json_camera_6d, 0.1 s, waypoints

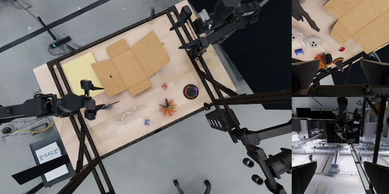R 127 -243 517, -91 42 1, 42 90 -6, 80. L -222 0 638, 64 -20 74, 2 -96 -28, 80. Camera 871, -1 -9 -100
{"right": {"position": [0.127, -0.243, 0.517], "rotation": [0.037, 0.050, 0.998, 0.422, 0.904, -0.060], "gripper": 0.080}, "left": {"position": [-0.222, 0.000, 0.638], "rotation": [-0.766, -0.190, 0.614, 0.017, -0.961, -0.276], "gripper": 0.080}}

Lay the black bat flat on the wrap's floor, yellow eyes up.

{"right": {"position": [0.127, -0.243, 0.517], "rotation": [0.037, 0.050, 0.998, 0.422, 0.904, -0.060], "gripper": 0.080}, "left": {"position": [-0.244, 0.062, 0.734], "rotation": [-0.559, -0.794, -0.240, 0.828, -0.549, -0.113], "gripper": 0.080}}
